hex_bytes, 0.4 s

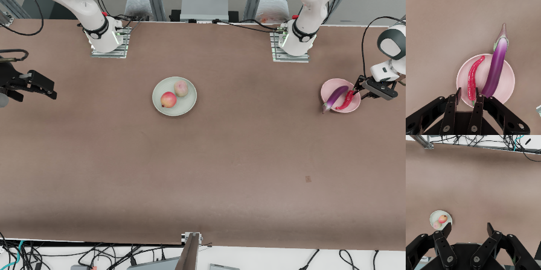R -448 490 274, 2 100 5, -100 2 -6, 89. L 749 845 490, -1 100 0, -81 -1 59, 39. Camera 932, 0 95 32, 100 0 0

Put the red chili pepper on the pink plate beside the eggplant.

8008008008008008000008057FC6928008008008F1
